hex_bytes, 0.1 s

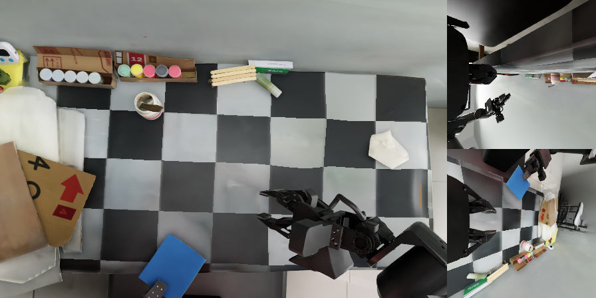R 117 688 -72, -72 67 20, 11 -18 98, 40. L -127 841 -290, 59 4 81, 3 -100 2, 2. Camera 862, 4 100 7, 100 -4 0

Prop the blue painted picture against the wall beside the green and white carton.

8218278107F57F37699D482688387181D820792FFF
